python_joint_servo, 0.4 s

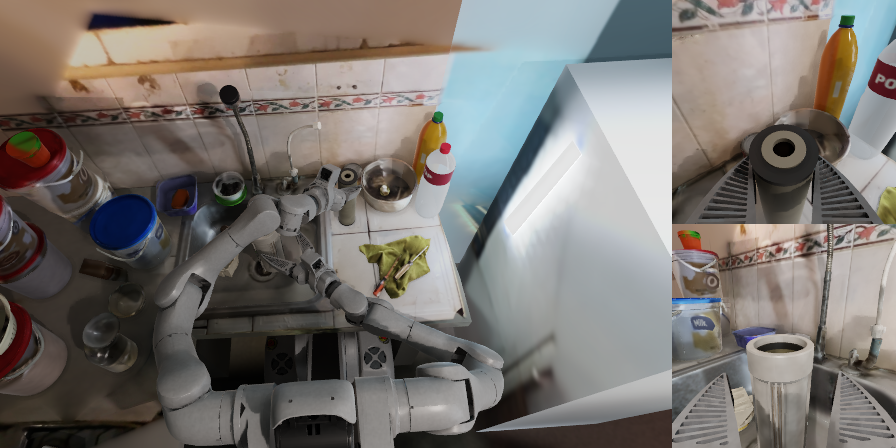R joints -71 -42 -56 -121 37 -10 -19, 533 119 107, 74 65 -17, 66 -75 0, 119. L joints 27 27 53 -103 -88 54 41, 673 -107 211, 68 -47 -57, -58 -82 -1, 68. Camera -94 -47 1230, 52 -1 -85, -6 -100 -2
right.servo_j([-1.239, -0.731, -0.969, -2.105, 0.651, -0.182, -0.334])
right.gripper.move(0.119)
left.servo_j([0.465, 0.473, 0.923, -1.791, -1.538, 0.940, 0.716])
left.gripper.move(0.068)

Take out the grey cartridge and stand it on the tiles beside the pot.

right.servo_j([-1.272, -0.801, -0.943, -2.200, 0.672, -0.202, -0.353])
right.gripper.move(0.120)
left.servo_j([0.467, 0.473, 0.925, -1.791, -1.535, 0.936, 0.714])
left.gripper.move(0.056)
